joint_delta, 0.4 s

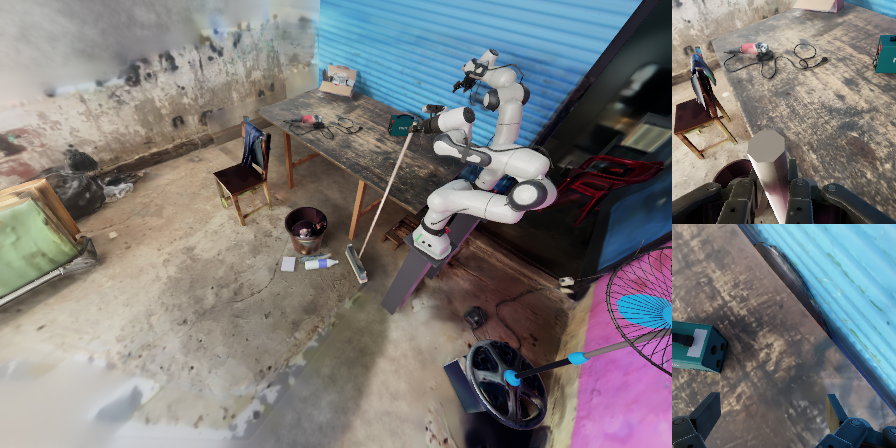R joints -16 25 -30 -79 24 127 -24, 629 -768 420, 42 -23 -88, -47 -88 1, 88. L joints -4 -66 -21 -166 -25 152 18, 393 130 463, 77 -18 -61, -33 -93 -14, 23. Camera -281 1294 1109, 47 -46 -75, -64 -77 8

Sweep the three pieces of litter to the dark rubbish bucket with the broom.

R500500500500500500500501 L483361461433472460476477
